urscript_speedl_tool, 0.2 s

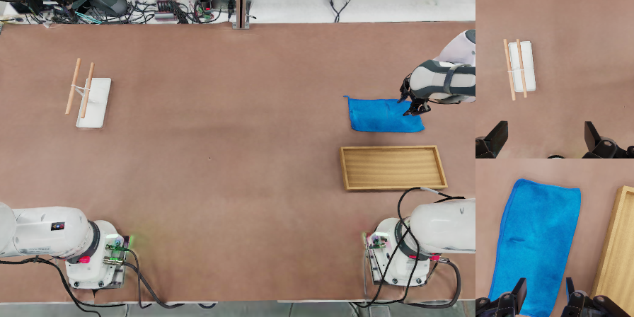R 615 920 526, -1 100 -1, 24 -1 -97, 47. L -463 554 583, -1 100 -2, 100 0 -9, 84. Camera 1049, 0 94 33, 100 0 0

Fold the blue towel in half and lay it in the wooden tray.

speedl(in_tool([-0.017, 0.029, 0.124, 0.01, 0.00, 0.42]), a=5) # right
rq_move(111) # right
speedl(in_tool([0.000, 0.000, 0.000, 0.00, 0.00, 0.00]), a=5) # left
rq_move(0) # left
